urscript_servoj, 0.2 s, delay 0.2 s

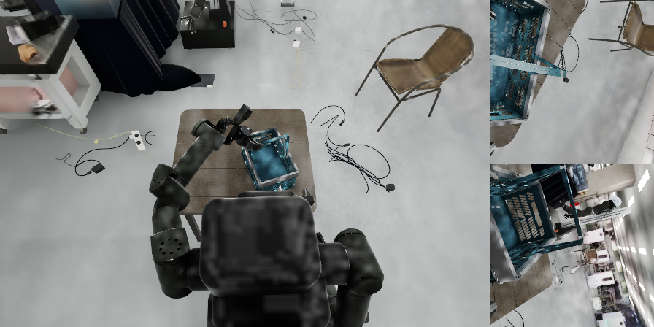R joints 25 -4 12 -104 -13 -9 -9, 432 -152 202, 100 5 -9, 2 -97 -22, 107. L joints -61 19 -56 -65 39 46 -43, 607 -17 314, 19 -76 -62, -89 -40 21, 107. Camera -168 43 1356, 53 0 -85, -3 -100 -2
servoj([0.4297, -0.0672, 0.2102, -1.8087, -0.2307, -0.1543, -0.1511]) # right
rq_move(0) # right
servoj([-1.0687, 0.3231, -0.9851, -1.1358, 0.6786, 0.8015, -0.7464]) # left
rq_move(0) # left

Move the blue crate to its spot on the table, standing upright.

servoj([-1.1318, 0.2612, -1.0812, -1.0258, 0.5704, 0.7059, -0.8008]) # left
